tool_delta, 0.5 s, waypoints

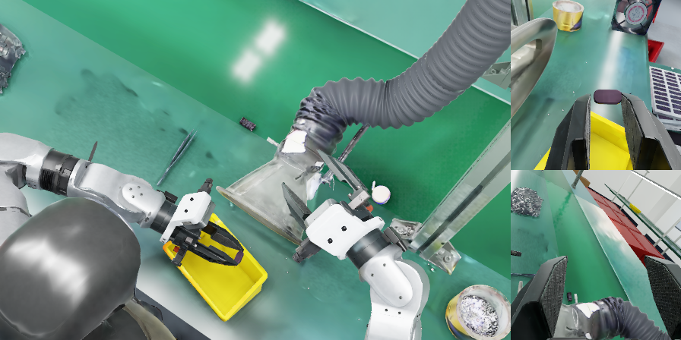R 60 619 292, -57 2 82, 69 -53 49, 56. L -31 816 252, 86 33 -38, -34 -18 -92, 20. Camera 964, 0 90 43, 100 0 0

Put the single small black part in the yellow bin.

R500500500500500500499 L389504535468429545493
